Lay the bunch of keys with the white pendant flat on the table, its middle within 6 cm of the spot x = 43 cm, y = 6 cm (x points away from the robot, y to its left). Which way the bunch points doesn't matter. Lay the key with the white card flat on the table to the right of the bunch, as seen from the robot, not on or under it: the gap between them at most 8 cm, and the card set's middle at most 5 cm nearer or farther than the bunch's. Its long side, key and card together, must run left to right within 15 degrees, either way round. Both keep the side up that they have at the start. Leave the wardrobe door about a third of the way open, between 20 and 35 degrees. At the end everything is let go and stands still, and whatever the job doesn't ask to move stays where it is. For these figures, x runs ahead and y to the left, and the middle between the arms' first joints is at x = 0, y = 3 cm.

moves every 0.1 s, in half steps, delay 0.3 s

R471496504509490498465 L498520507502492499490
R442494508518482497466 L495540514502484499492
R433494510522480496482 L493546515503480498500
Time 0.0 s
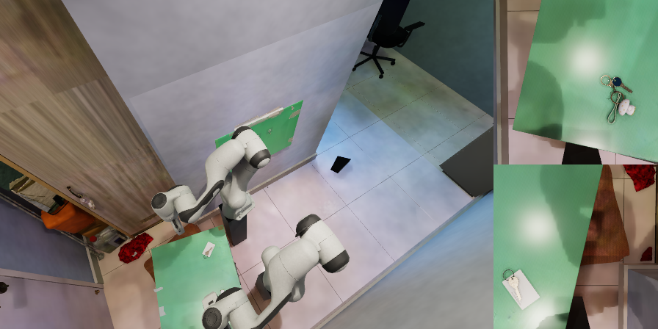C560 R409817348499600503446497584078e505731407 L476819241503600500447501585078e571731302

R415496513527476493500 L493560520505476496500
R404498519530472490506 L491568522505474496500
R414498519527476490500 L493562520504476495500
R409496518529474489500 L494564519505476494500
R404494519532472489500 L493566520507474492500
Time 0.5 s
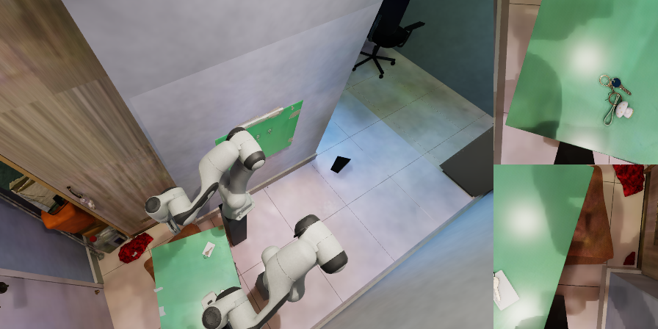C560 R399815349497599513437488576042e498728402 L475824243503600502439501579067e569730301

R416494517527476490500 L495558516505476494500
R411494518530474490500 L493562518506476491500
R405494520532472489500 L494564519506474491500
R417494519527476490500 L495558516506476491500
R410492517527474490500 L495562516504476489500
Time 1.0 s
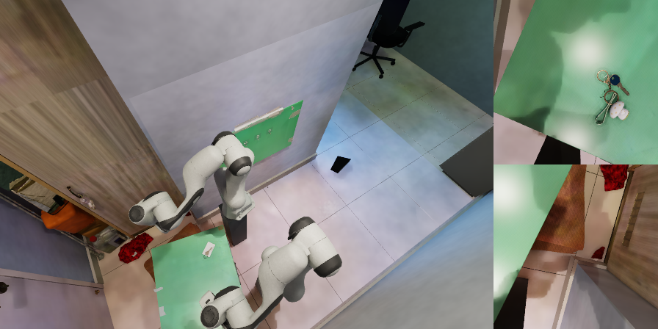C560 R384814351497596528426480564042e483725393 L474833246507600505429501571067e562728298

R406492517530472490500 L493566518504474489500
R416492517528476491500 L495558516504476492500
R410494517530476490500 L495564516506474491500
R406492517532474489500 L496566518504472489500
R416494515528476491500 L496560515503476490500
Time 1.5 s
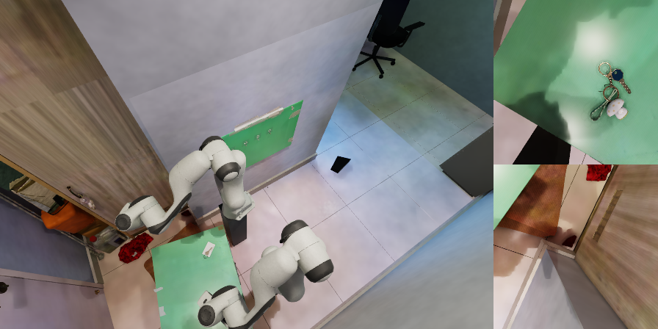C560 R369813353494591542416472547042e471725387 L473842249511599509421503561067e554726293

R409494515528474491500 L495564516503474490500
R406492517530474490500 L494568519502472493500
R417492516527476490500 L495562516502474493500
R410492517528476491500 L496566518502474493500
R405492516531474492500 L496570518502472493500
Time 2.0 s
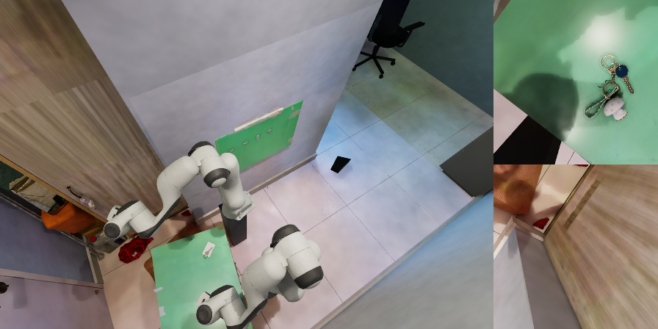C560 R354811355488583555409469528042e459727381 L472852252514598512413506549067e545725288

R415492516528478491500 L496562518501474494500
R410494517530476490500 L496566518501474494500
R405492516530474490500 L495570521501472494500
R416492515528478491500 L497562520502474496500
R412492515528478491500 L495568521502474496500
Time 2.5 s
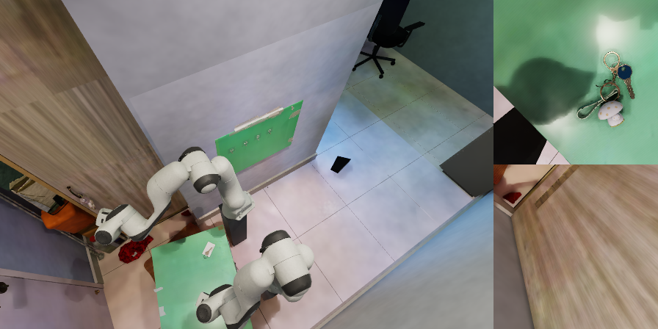C560 R340810356481574565406468509042e449731376 L471861255514598515407508537067e535725283

R405492516531476492500 L495570524500472497500
R416492515528478491500 L494564522500474497500
R409492515528476491500 L493568525500474500500
R403492514531474492500 L492570526500472500500
R413492514527478493500 L493562525500476500500
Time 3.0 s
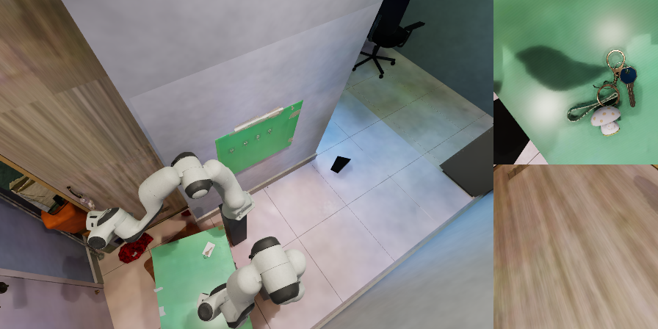C560 R325808358472563572405471489042e441736372 L470871257513598517403509523067e525727277

R407494512527476493500 L493566525500474500500
R400496512528472491500 L492568526500472503500
R408496511525476494500 L491562522500476503500
R404496511527474493500 L492566523501476502500
R400496512530472493500 L489568523502474503500
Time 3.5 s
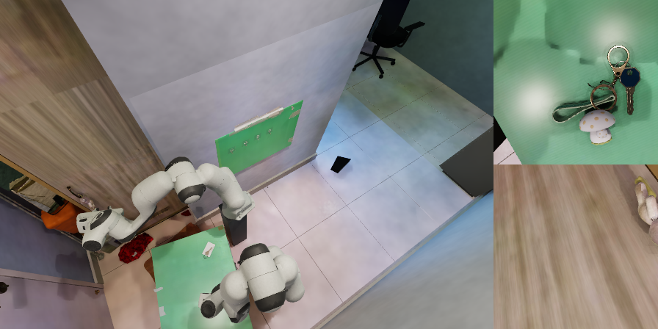C560 R311806360463552577407477471042e433741369 L468881260508598518401507508067e514731272

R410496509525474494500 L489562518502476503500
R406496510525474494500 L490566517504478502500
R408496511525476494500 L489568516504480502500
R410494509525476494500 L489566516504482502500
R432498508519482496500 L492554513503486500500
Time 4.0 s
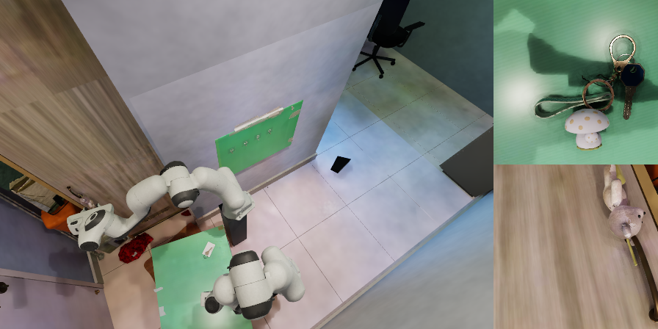C560 R296804362452541577413485454042e426747367 L467890264503598518400504495067e504737266

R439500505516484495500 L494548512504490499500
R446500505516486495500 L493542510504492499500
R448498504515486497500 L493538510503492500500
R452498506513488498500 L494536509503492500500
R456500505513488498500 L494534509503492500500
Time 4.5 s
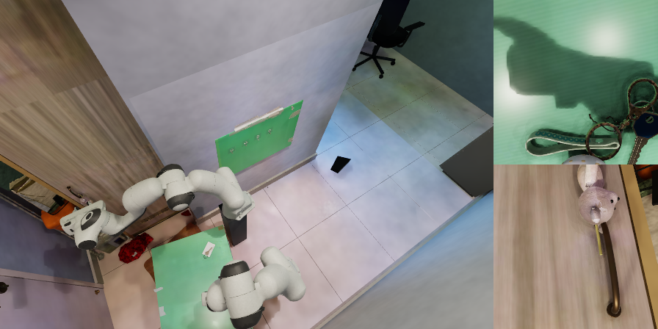C560 R285803363445534576418493444042e421753366 L466897266502598518401504489067e497744259

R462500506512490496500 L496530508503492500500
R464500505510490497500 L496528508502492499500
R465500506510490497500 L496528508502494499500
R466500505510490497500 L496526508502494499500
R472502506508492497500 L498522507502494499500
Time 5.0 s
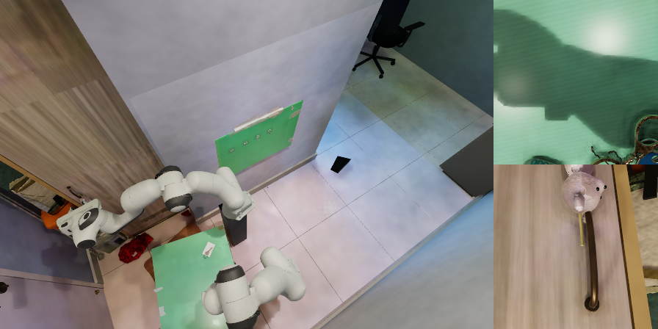C560 R280803363441530575421497439042e418756366 L466901267501598519401504487067e493748256

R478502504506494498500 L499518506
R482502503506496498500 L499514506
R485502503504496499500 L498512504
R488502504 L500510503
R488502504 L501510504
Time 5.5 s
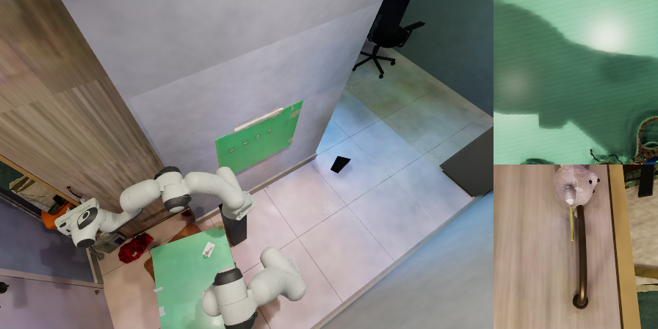C560 R277802363439529574423498437042e417757366 L465903268502598520401504487067e492751255

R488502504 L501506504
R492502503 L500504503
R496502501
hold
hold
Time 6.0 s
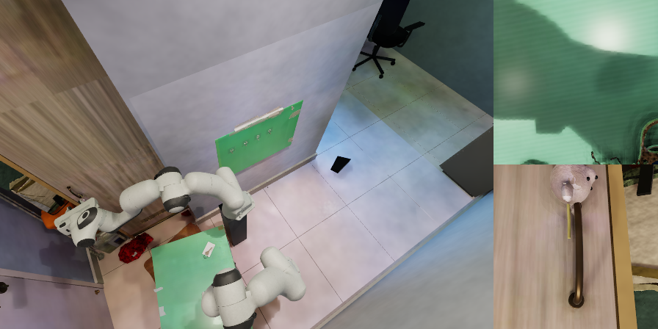C560 R276803364438528573423500436042e416758366 L465905268502598520401505485067e491752254

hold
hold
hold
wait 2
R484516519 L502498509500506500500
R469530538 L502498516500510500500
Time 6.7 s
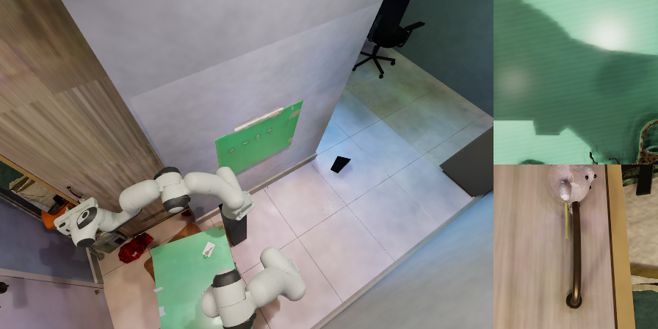C560 R275803364438528573424500435042e415760367 L465905268501598520401505484067e490752254

R455542553 L503498520500514500500
R446552565 L505498524500518500500
R440554567 L507500527500522500500
R440550560 L509500526500524500500
R439544555 L509500526500524500500
R444534549 L509500523500522500500
R449526542 L510500520499520498500
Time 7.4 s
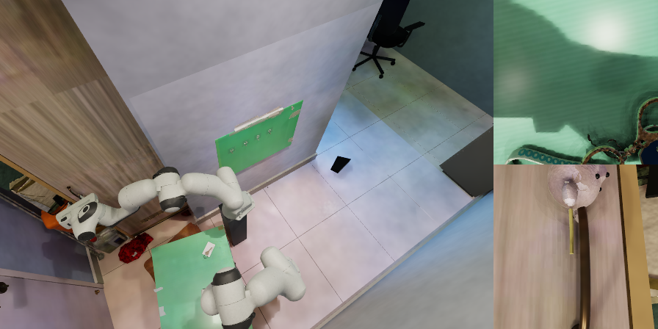C560 R268812375438529573424500436042e410766370 L464905272502598520401504490067e490752256

R455520536 L510500517499518498500
R461516529 L511500514499518498500
R470512520 L512500516499520498500
R476510515 L512500516499522498500
R483508510 L513500518499522498500
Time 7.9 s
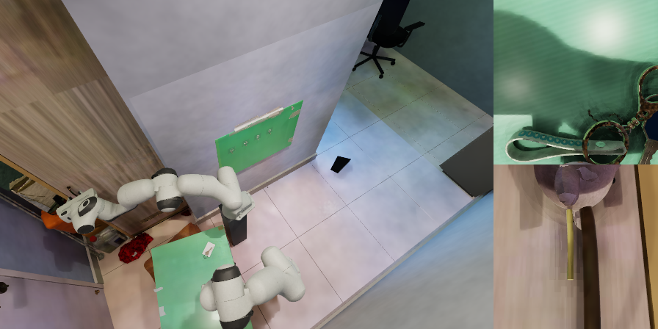C560 R260817384438527573424501435042e404775373 L464905276503598521400504497067e488752258

R486506508 L512500516499522498500
R489504506 L512500516499522498500
R491504504 L512500516499522498500
R495504504 L511500512499522498500
R495504504496502498465 L512500506499518498500
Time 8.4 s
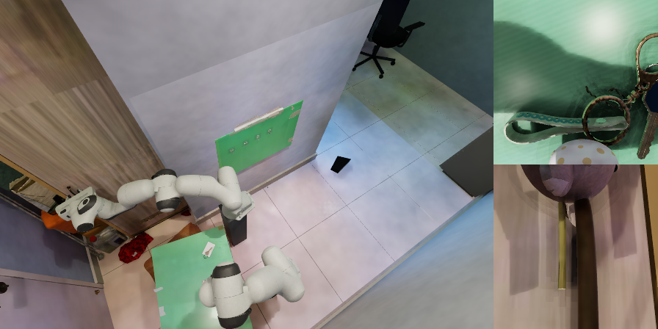C560 R257818386437526573424501435042e402779374 L464905280504598521400503505067e487752260

R497504502496502498465 L512500499499514498500
R497504502496502498479 L512500496499510498500
R497504502 L512500493499510498500
R497504502 L512500493499510498500
R497502502 L511498494499508498500
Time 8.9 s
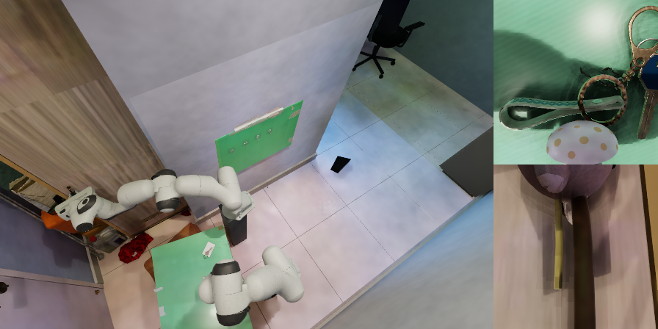C560 R257818386438527573424500435008e402780374 L464905282505598521401503510067e487752262

R497502502 L506498498
R497502502 L503496500
R497502502 L501496502
R497502502 L500494500
R497502502 L500496500
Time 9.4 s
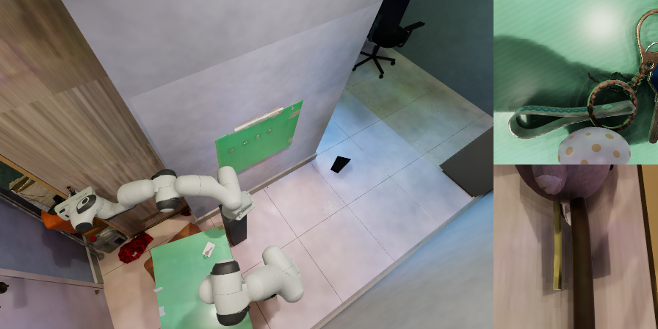C560 R257818386438528573423499436008e402781374 L466905281506598520401504514067e487752262

R497502502
R497502502
R497502502
R497502502
R497502502
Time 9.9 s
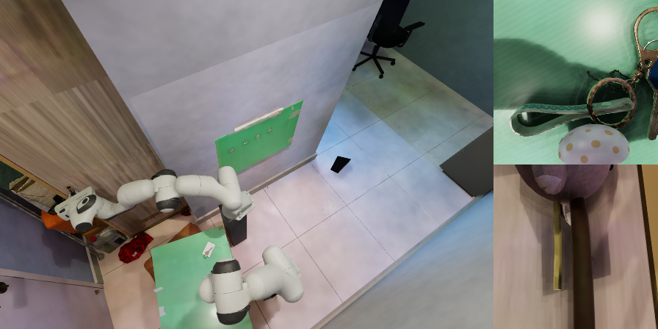C560 R257818386438528573423500436008e402780374 L466905281507598520401504515067e487752263

R497502502
R497502502
R497502502
R509502486502496499500 L496506498500496500500
R520502470502494499500 L493512498500492500500
R538502447502488499495 L490518497499490498500
R557502423502484499495 L488522497500488500500
R566502414500482500495 L484524499500486500500
R581502401498482501505 L484526502500488500500
R589502395498480501500 L486528501500488500500
R595502393498478501500 L487530500500490500500
R579502412498480501500 L488526501498490501500
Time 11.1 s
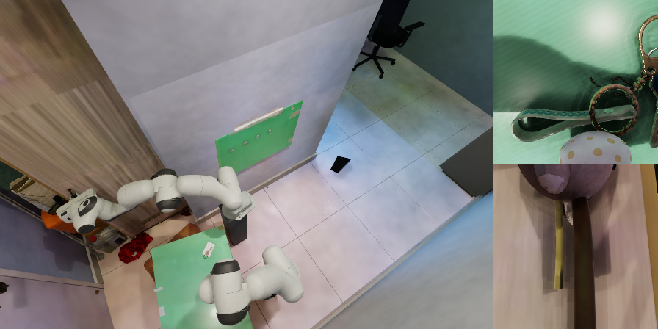C560 R261818380435528571426501433009e405774372 L466906281507598520401504512067e486752262

R583502414496478501500 L488526501498490501500
R587502416496478501500 L488528501498492501500
R593502414497476502500 L488528501498492501500
R580502426497480502500 L487526500497492502500
R587502426497480502500 L487526500498494504500
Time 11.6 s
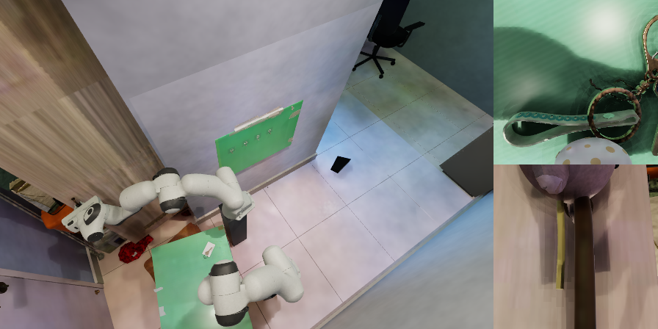C560 R272818368430527566432502427009e413763367 L466908281507598520401505511067e485754261

R593502424496480501500 L490526500498494504500
R599502422497478502500 L490526500498494504500
R609502419497478502500 L490526500500494503500
R617502419497476502500 L488526501500494503500
R598502435496480501500 L487524500500494503500
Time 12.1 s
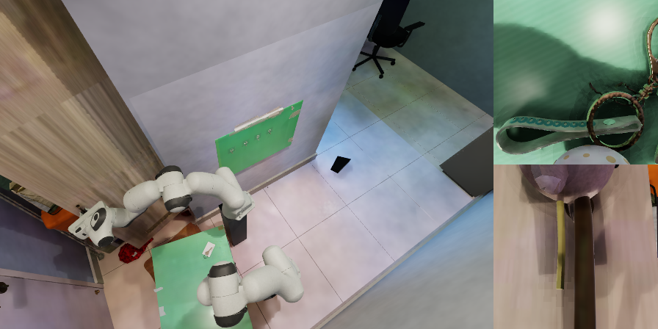C560 R282818358425527560438502422009e420754366 L466910281507598520401505510067e483756261

R590502443496482501500 L489522498498494504500
R582502449496484501500 L489524498
R564502462497486502535 L490522497
R549502472497490502535 L490520497
R538500484497492502526 L490518497
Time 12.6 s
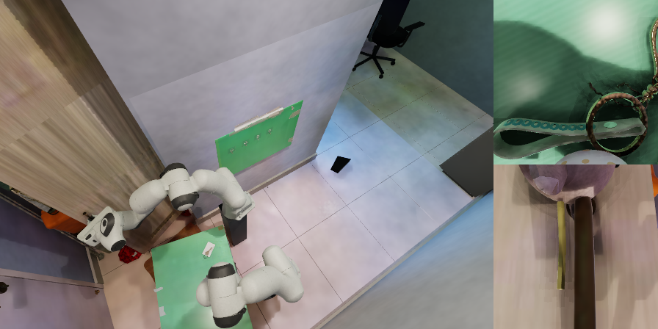C560 R295818350420528554444502417009e428747365 L465911281507598520401505509067e482758260

R532498496497496502505 L490516497
R530496503 L489514498
R530496503 L492514499
R528498504 L494510502
R544488492 L497506502
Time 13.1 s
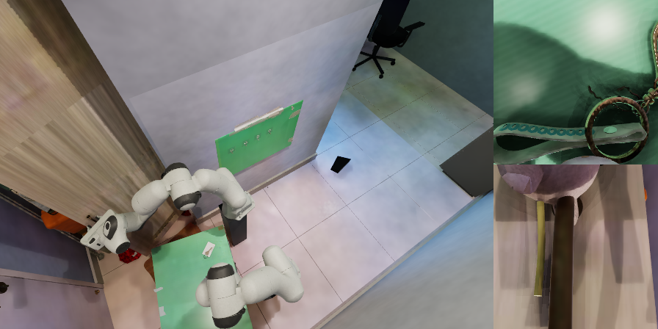C560 R297819346418528551448502415044e430745365 L465912281506598520400504509067e481760259

R555478480
R563466468 L498496504
R567456466 L498494504
R566458471 L500496503
R561464478502506499500 L500496500
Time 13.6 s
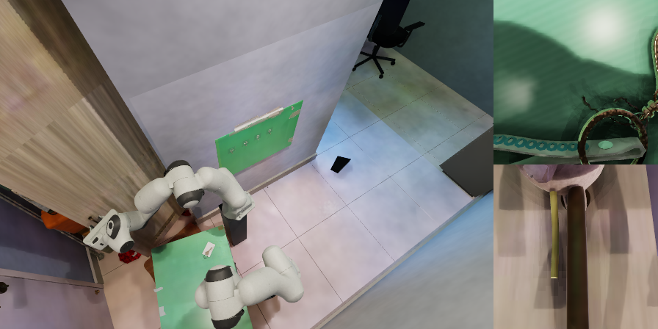C560 R303815343417529548450500413044e435741366 L464914280505598520400504507067e480762258

R551472485503506498500 L502496499
R534484495505508496500 L502496499
R528488497505508496500 L502496499
R522492499505508496500 L502496499
R520492497506506495500 L502496499
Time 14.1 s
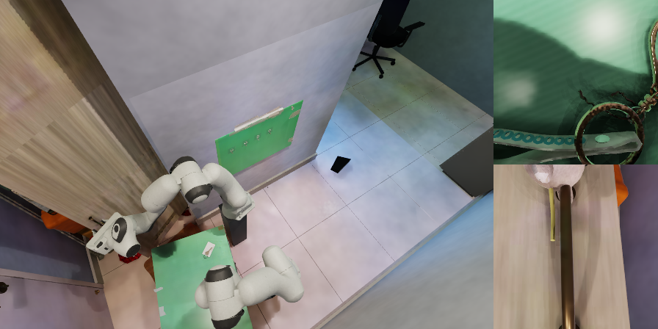C560 R313808337416527546451497413044e442736368 L464914281505598520400504507067e480762258

R519492496506506495500 L502496499
R519490496505506494500 L502496499
R519490496505506494500 L502496499
R518490497506506495500
R513492498506506495500
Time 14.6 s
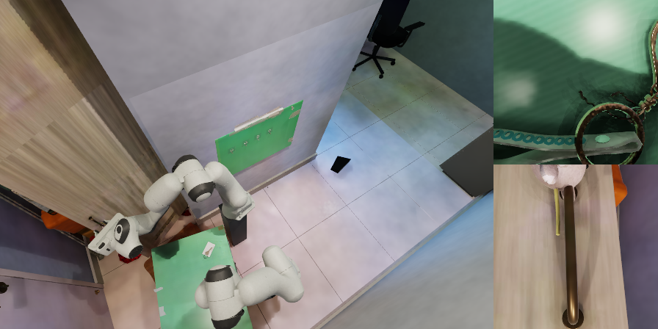C560 R317806336416527546451497413044e445734369 L464914281505598520400504507067e480762258

R510498500506508495500
R507500502506508495500
R502502503506508495500
R501502504505506494500
R501502504505506494500
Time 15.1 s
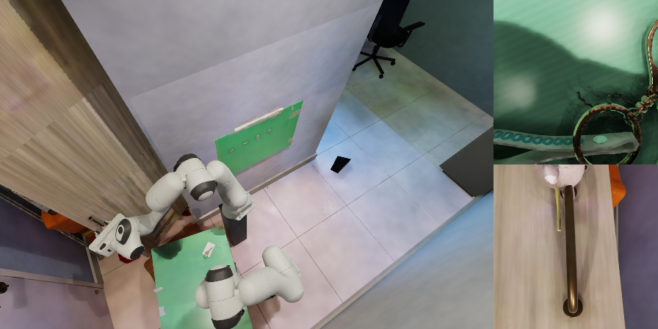C560 R319804334416527547451497413044e447733370 L464913281505598520400504507067e481761258

R500502503505506494500
R498502501505504496500
hold
R496500498
R495500496
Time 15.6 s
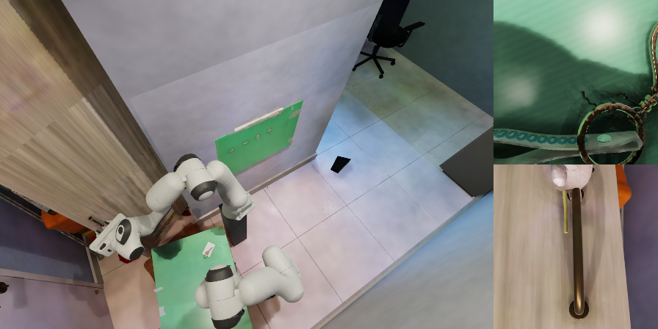C560 R320805335417528549449499414044e447733370 L464913281505598520400504507067e481761258

R495500496
R495500496
R495502496
R496502498
R496504498
